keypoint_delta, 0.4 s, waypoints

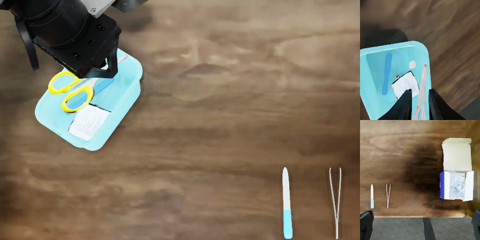R 261 391 121, 3 89 46, 100 -2 -3, 90. L -138 587 259, 24 97 -10, 74 -25 -62, 15. Camera 700, -8 95 31, 100 8 0

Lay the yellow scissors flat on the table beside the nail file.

R500500500 L497485492495503506502499500
